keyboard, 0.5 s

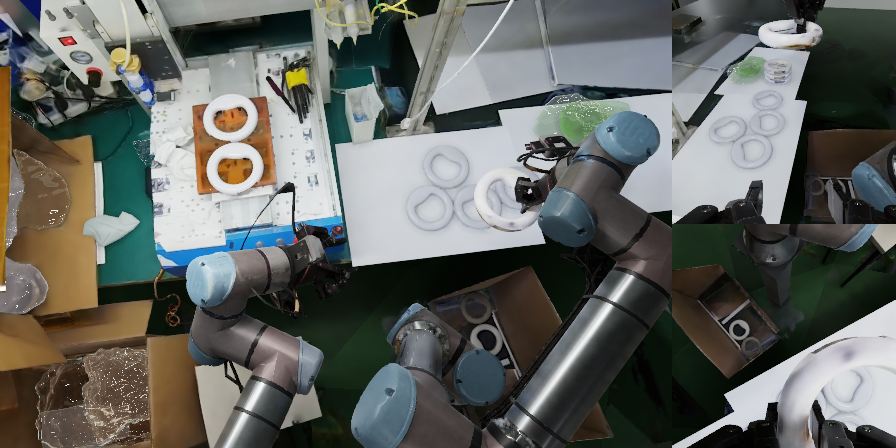R 400 855 279, 0 100 -1, -93 0 38, 28. L 20 860 183, 69 67 26, 35 1 -94, 55. Camera 1220, 0 96 28, 100 0 0

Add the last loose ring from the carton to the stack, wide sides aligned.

R> d116 f63 w68 e17 x28
